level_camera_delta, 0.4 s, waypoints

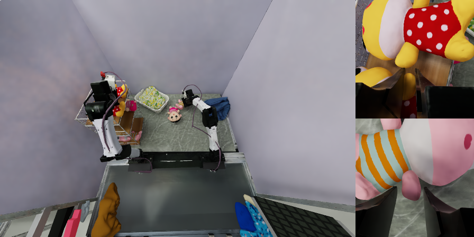R 104 903 712, -23 81 54, 90 -3 43, 40. L -396 496 432, -42 47 78, 90 34 29, 17. Camera 971, 1 86 52, 100 -1 0

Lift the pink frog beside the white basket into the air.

R498493507503503501499 L496491500505498501483
